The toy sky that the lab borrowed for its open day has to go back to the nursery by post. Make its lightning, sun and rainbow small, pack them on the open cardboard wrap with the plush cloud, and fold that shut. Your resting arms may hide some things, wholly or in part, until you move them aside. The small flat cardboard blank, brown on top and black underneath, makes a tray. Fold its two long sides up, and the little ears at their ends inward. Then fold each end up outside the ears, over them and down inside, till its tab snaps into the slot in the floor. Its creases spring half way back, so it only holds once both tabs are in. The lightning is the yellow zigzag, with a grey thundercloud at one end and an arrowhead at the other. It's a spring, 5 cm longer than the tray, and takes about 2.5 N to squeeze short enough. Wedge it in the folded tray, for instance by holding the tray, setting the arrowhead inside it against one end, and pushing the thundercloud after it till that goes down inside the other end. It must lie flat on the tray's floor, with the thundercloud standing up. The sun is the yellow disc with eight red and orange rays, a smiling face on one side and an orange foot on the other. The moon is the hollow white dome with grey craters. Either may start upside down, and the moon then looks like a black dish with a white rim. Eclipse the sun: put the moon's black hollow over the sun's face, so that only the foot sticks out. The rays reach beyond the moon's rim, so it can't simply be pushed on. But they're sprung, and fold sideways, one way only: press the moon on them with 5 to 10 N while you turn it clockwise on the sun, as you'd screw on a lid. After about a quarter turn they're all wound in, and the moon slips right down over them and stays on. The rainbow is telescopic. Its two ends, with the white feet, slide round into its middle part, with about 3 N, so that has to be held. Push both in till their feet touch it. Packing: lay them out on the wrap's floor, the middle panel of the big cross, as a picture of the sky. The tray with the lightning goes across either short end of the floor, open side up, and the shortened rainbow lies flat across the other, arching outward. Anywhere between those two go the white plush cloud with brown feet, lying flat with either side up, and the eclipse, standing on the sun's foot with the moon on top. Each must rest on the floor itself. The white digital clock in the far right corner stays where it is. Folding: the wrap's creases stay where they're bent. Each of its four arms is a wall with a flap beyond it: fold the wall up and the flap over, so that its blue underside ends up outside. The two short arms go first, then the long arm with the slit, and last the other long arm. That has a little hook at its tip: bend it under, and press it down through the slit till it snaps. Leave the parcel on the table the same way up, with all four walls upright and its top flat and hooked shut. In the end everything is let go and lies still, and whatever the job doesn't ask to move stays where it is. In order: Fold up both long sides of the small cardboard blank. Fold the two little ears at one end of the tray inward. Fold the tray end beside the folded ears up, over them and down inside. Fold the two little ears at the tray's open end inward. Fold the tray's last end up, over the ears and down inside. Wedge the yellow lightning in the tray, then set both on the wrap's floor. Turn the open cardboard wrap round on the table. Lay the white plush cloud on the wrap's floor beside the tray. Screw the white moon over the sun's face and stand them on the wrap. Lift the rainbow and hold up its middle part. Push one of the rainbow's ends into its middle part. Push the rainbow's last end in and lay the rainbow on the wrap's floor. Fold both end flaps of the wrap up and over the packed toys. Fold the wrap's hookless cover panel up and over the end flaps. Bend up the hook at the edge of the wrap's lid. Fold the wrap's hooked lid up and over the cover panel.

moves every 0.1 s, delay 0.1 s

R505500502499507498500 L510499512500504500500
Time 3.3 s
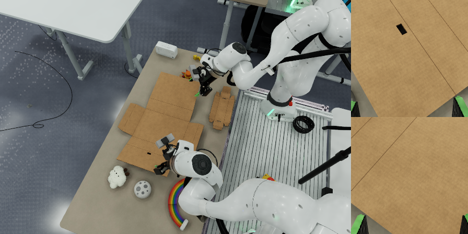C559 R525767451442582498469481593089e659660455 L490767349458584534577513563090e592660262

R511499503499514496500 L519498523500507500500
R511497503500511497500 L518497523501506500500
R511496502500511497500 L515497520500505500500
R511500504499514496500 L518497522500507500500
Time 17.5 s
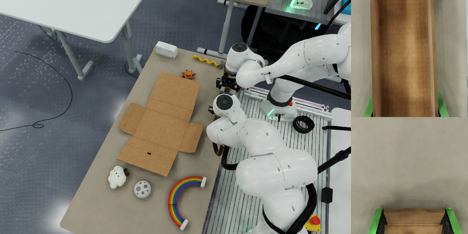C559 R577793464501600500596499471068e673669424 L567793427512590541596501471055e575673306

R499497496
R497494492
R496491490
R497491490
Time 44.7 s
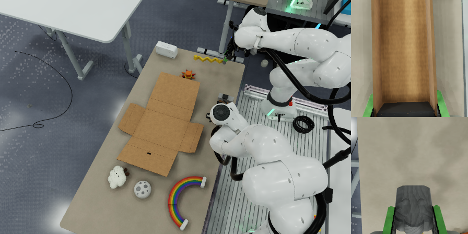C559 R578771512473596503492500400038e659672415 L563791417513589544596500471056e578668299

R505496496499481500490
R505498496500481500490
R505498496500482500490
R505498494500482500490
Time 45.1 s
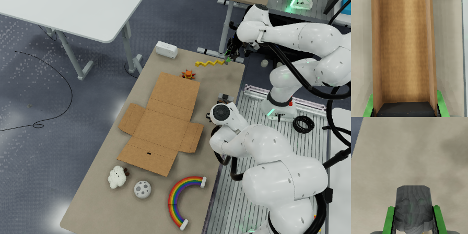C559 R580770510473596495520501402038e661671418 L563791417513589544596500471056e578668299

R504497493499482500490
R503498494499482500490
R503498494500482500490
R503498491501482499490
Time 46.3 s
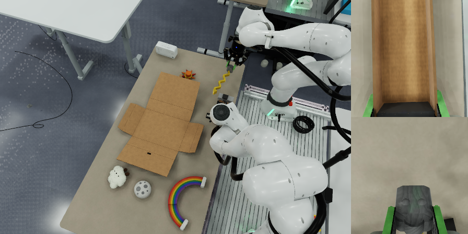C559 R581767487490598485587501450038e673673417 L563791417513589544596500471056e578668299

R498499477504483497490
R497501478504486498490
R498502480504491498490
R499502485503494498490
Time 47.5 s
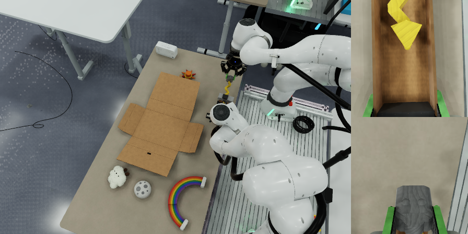C559 R579769472499600495596500472038e681678414 L563791417513589544596500471056e578668299

R498502496e499504493
hold
hold
hold
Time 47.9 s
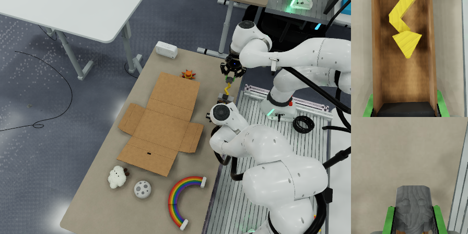C559 R579770471499600496596500472038e681679413 L563791417513589544596500471056e578668299

hold
R497503491501501500490
R494505482
R493507476502501499490
R493506478
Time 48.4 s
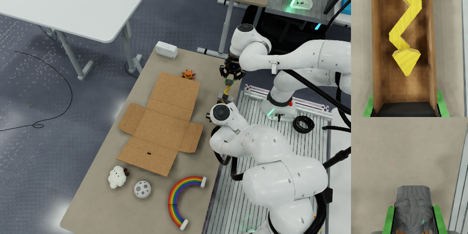C559 R577771464500600497596500471038e682679413 L563791417513589544596500471056e578668299

R493505482502501500490
R493505483
R495506482
R495506482
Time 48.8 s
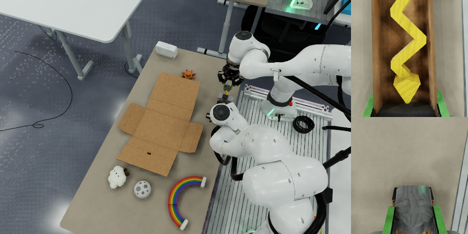C559 R575773457500600498596500471038e683680413 L563791417513589544596500471056e578668299

R494506483
R494506483
R495507482
R495506482
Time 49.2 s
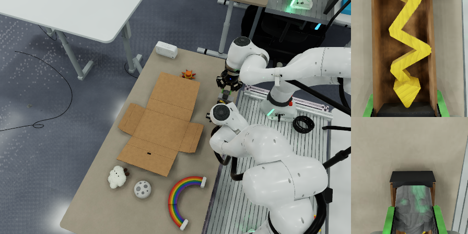C559 R572775450500600498596500471038e683679413 L563791417513589544596500471056e578668299

R497511491495500502490
R500515500489500504490
R501517506486500504490
R502515505489500503490
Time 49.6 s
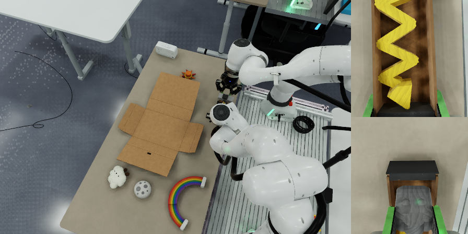C559 R572780448496599486595500470038e681677416 L563791417513589544596500471056e578668299

R501514502491500503490e489490510
R502514504491500504490
R501509503495500502490
R500504501
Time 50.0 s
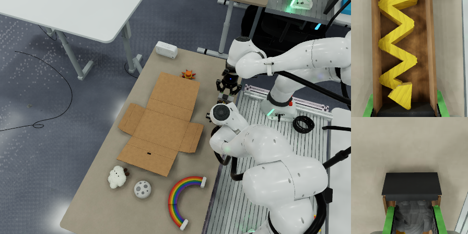C559 R572784450491596473595500470037e678673420 L563791417513589544596500471056e578668299

R500502500501500500514
R501502500501500500514
R501502500501500500514
R501502500500500500509
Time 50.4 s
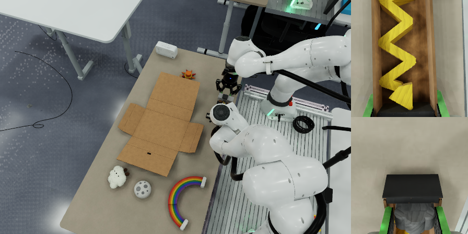C559 R572784449492596474596500471051e678673421 L563791417513589544596500471056e578668299

R500487500
R500472500
R501476499501500500478
R502494498501500499478
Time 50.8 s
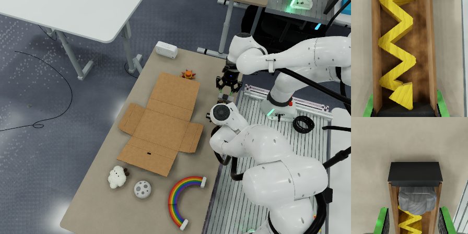C559 R572776449491596474596501471048e680674419 L563791417513589544596500471056e578668299

R502506499500500499460
R499503498500500500469e497501497
R499502498500500500478e498502495
R500506500501500500487
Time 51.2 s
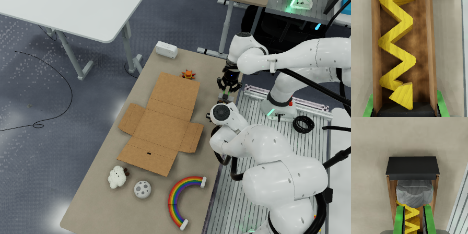C559 R572778448492596474596500471012e681675418 L563791417513589544596500471056e578668299

R500507501
R500508501
R500505500
R500504500
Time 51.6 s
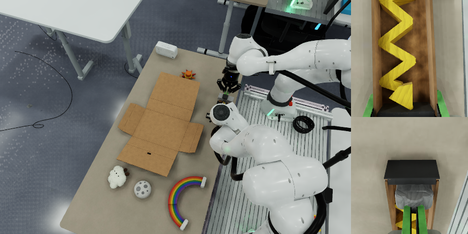C559 R572779448492596474596500471008e680675417 L563791417513589544596500471056e578668299

R500493500
R500481500
R501472500
R502471500
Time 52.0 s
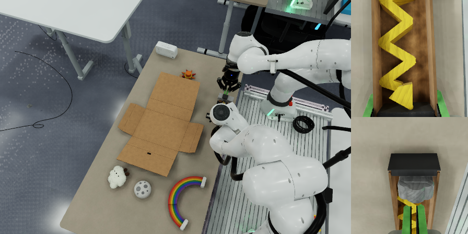C559 R571772448491596474596501471008e682676417 L563791417513589544596500471056e578668299

R502486501
R502496502
R502503502
R501502501
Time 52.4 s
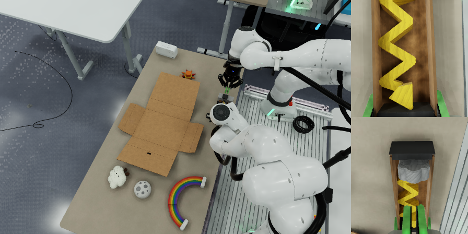C559 R572769448492596474596500471008e683678415 L563791417513589544596500471056e578668299

R500501501
hold
R496489509
R491477517
R492477515
R489486511501497499500 L499485498
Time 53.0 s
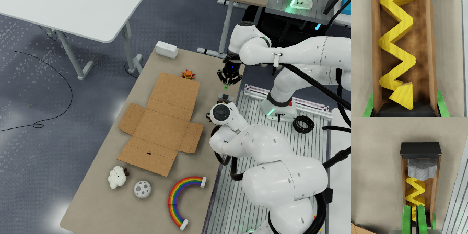C559 R569761453491596474596501471008e680676416 L563791417513589544596500471056e579668297

R484492509503494499500 L498471496
R485493507502496499500 L498473495
R482497507503495499500 L489483487
R480500506506491500500 L479491482
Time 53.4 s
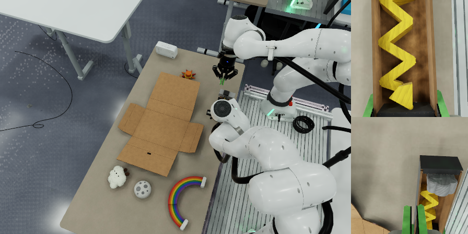C559 R563759456494597477598501478008e674671420 L562782415513589544596500471056e581665292

R481500503505493500500 L481488484
R482500504503494499500 L483488483
R482501506504492499500 L481494482
R477500503505492499500 L473495478
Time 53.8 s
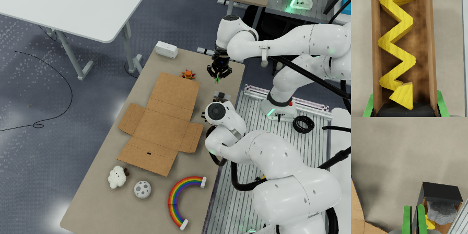C559 R555758457496598483600502491008e666668425 L553778408513589544596500471056e581663286

R478501504504493499495 L474491478
R478501506504492500495 L477491480
R479501504504492500500 L476494480
R478501504505492500500 L473494481
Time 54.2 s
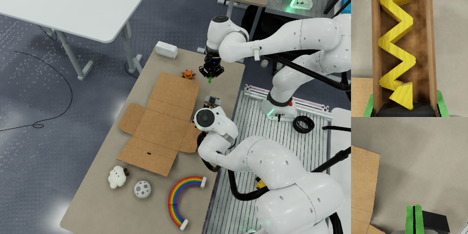C559 R546759458498599487600502502003e658664431 L541775399513589544596500471056e581662282

R477501504505491499500 L472493483
R478501503504492499500e481494522 L474494485
R477502504504493500490 L473496489
R475502504505492500497 L471497491
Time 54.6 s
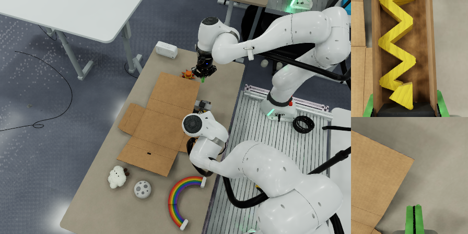C559 R537759460500600493599501515002e650662439 L530773393513589544596500471056e580662280

R478502500505493500498 L472497492
R478502501503493500500 L471498495
R478503503503492500500 L469499498
R478503501503492500500 L468500499500501500490
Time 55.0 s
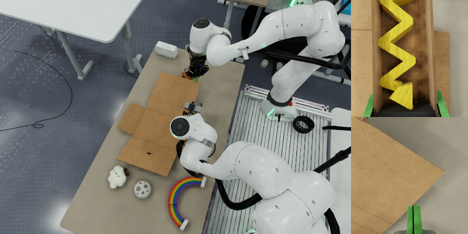C559 R527760460500600499596500527000e642661447 L517772390513589544596500471056e576663282

R478503501502492500500 L468501500
R479503501501492500500 L468500502
R480503500500492500500 L467501502
R479503501500492500500 L466502502499501500490
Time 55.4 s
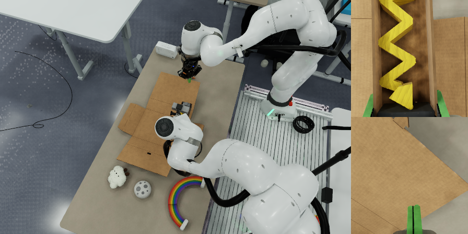C559 R519761460500600499592500538000e634662458 L503773390513589544596501471056e569665286

R479503499501492500500 L467501504
R480503498501492499500 L467500503
R480504499501492499500 L467501502500501499490
R478504499500492500500 L466501502
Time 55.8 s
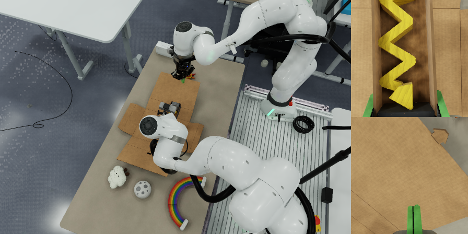C559 R510762460500600500587500550000e626665468 L490773392514589544595500470056e562670292

R478504498500492500500 L467501503
R479504499500492500500 L467501503500501500490
R478504498501492500500 L467500503
R479504498501492500500 L466500503
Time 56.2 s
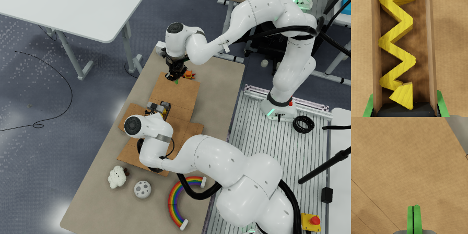C559 R501764460500600500580500560000e617671475 L475774393514589544595501469056e553675296

R478505498501491499500 L466502503
R477505499500491500500 L466502503500501500490
R478505498500492500500e479515502 L469501502
R476506498501491500500e476518500 L474507501
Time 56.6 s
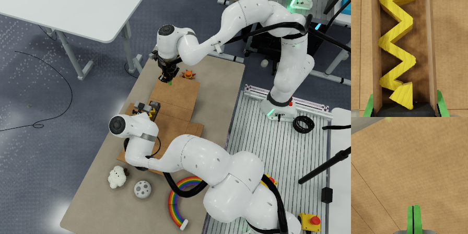C559 R492766459500600499572501570000e608678479 L461775394514589544595501468056e545683300

R471505497501488500500 L479513502
R468508497500488499500 L488522502
R469510501500488499500 L495525501
R471509500501489500500 L500521501
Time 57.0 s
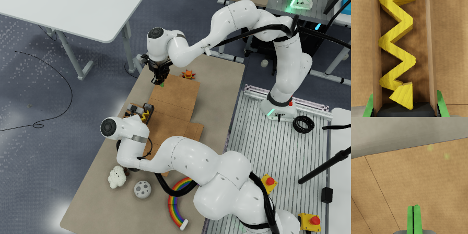C559 R481769459501600499558500581000e597687479 L456783394515589543595500468056e540689302

R472509499501491500500 L500517501
R474512501501492500500 L499513500
R474514503500493500500 L499512500
R475514503500493500500 L500506501
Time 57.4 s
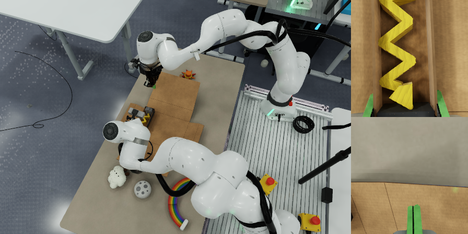C559 R470774459500600500547500588000e587699477 L456790394515589543595500468056e538691303

R475513503501492500500
R485508501501495500500 L500500500500501500514
R495502499 L500500500500501500513
R501497500 L500501499500500500513
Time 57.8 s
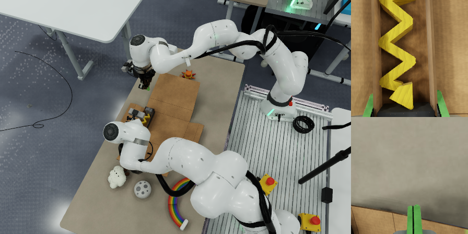C559 R464778460500600500541500591000e581708473 L456790394515589544594500467062e538691303

L500501500500500500506
R500502498 L498485497
R500501498 L497470494
L498467491
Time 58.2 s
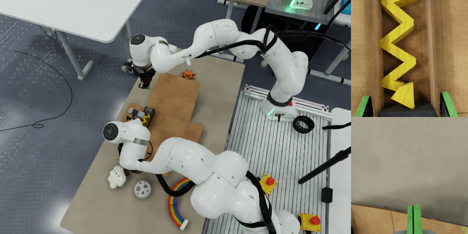C559 R464778460500600500541500591000e581708473 L455785394514588544594501467069e539690302

L504471488
L507475487
L506481490
L514490484499500500486
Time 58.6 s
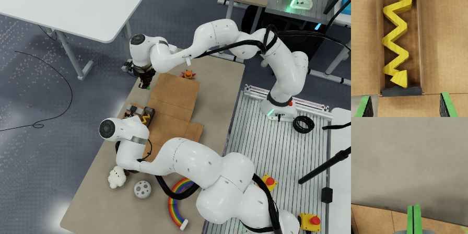C559 R464778460500600500541500591000e581708473 L457773389515589544594501467069e543683298

L522500480499500500486
L527498477500500500490
L527494478500499500487
L527499478500500500488
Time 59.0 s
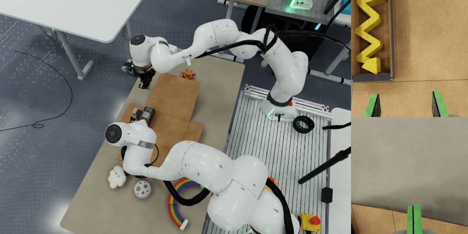C559 R464778460500600500541500591000e581708473 L467772381515589543594500467051e550675292

L528502478500500501491
L518499486
L517498485500500500488
L521500483500500499488
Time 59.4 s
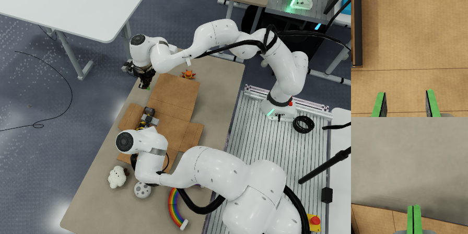C559 R464778460500600500541500591000e581708473 L475772374515589543594500467039e559669286

L530500476500500500491
L519497484
L518498486501499500488
L520501483501500500488
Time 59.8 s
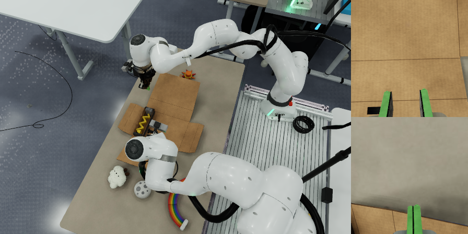C559 R464778460500600500541500591000e581708473 L484772367515589543594500467030e567665280

L529500476500500500488
L519497484
L518501487498500501491
L519505487496500502491
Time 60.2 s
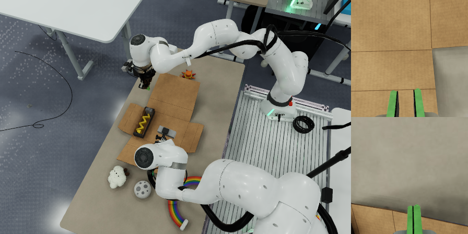C559 R464778460500600500541500591000e581708473 L493772360515589542594500467015e574662275

L520504486495499502494
L515501490490499504500
L511506492484500505500
L507505497489500504500
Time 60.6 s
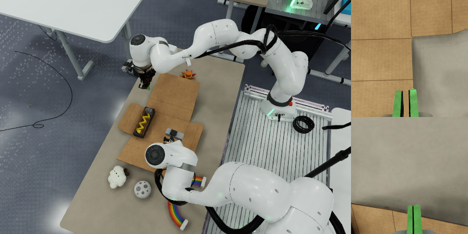C559 R464778460500600500541500591000e581708473 L501774355510595529594500466009e579661273

L506503496491499504494
L505505492490499504494
L509505495488500504500
L505501499494500502500
